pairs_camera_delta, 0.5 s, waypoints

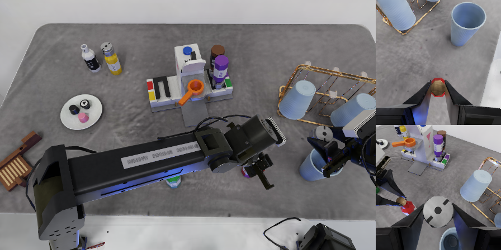R 297 25 549, -44 -29 85, 82 -51 25, 39. L 181 78 618, 57 15 81, 40 81 -43, 21. Camera 726, -1 -46 -89

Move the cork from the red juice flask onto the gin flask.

R: position x=-52 y=+49 z=+46 rotation rx=-5.5 ry=-8.5 rz=-25.6 grip=-39 | L: position x=-64 y=-50 z=-17 rotation rx=-0.8 ry=-5.5 rz=-7.8 grip=-21
